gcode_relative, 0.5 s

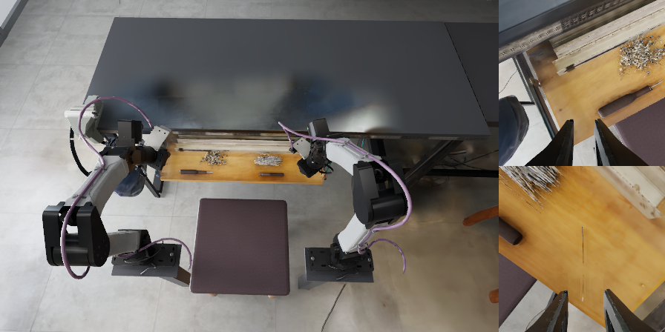R 310 -216 48, 17 16 -97, 66 -75 -1, 27. L 313 270 128, 51 -25 -82, -45 -89 0, 16. Camera -160 -33 977, 46 2 -89, 3 -100 -1

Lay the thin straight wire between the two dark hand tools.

T1 G91 G1 X0.7 Y-0.1 Z0.6 A0.1 B-0.2 C0.0 S26.0
T2 G91 G1 X-3.6 Y11.7 Z6.8 A0.3 B0.3 C-1.4 S16.1
